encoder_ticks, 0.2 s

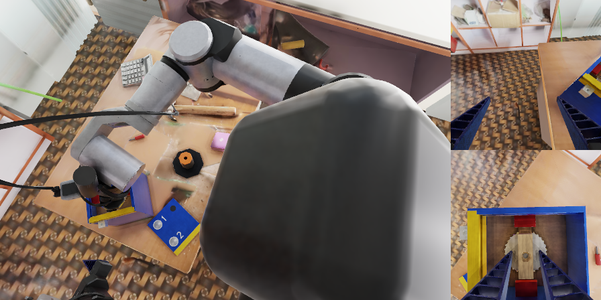R joints -88 -37 77 -88 -69 63 -46, 471 -1 165, 36 22 -91, 53 -85 0, 41. L joints -9 8 8 -137 14 83 93, 443 222 226, 80 -12 -58, -14 -99 0, 103. Camera 131 17 889, 9 -31 -95, -96 -29 0
1050,1623,2927,1047,1267,2770,1527,41,1949,2144,2134,492,2209,2995,3104,103

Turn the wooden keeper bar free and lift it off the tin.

1051,1623,2927,1047,1267,2770,1527,0,1949,2144,2134,492,2209,2995,3104,103
